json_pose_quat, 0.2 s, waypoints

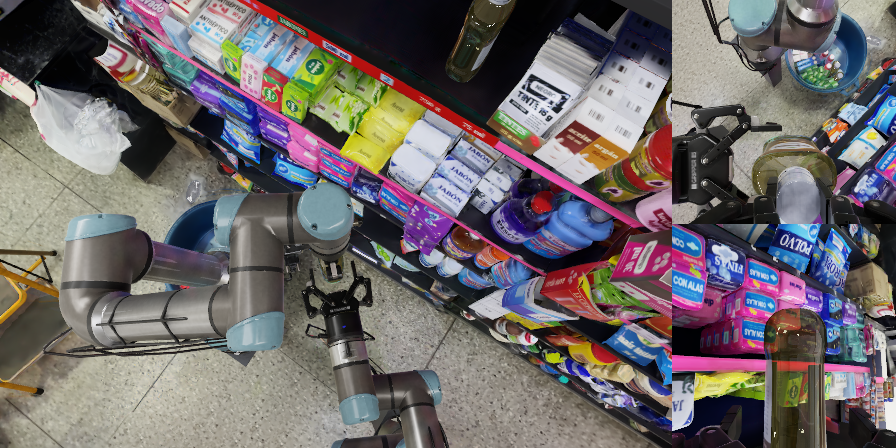R 263 124 1208, 71 69 -18, -70 72 0, 88. L 272 134 1302, 0 0 -100, 72 70 0, 34. Camera 142 32 2189, 20 13 -97, 55 -84 0
{"right": {"position": [0.263, 0.124, 1.208], "rotation": [0.593, -0.288, 0.712, 0.241], "gripper": 0.088}, "left": {"position": [0.272, 0.134, 1.302], "rotation": [0.000, -0.389, -0.921, 0.000], "gripper": 0.034}}

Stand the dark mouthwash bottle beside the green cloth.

{"right": {"position": [0.275, 0.135, 1.205], "rotation": [0.596, -0.285, 0.713, 0.238], "gripper": 0.048}, "left": {"rotation": [0.001, -0.390, -0.921, 0.001], "gripper": 0.000}}
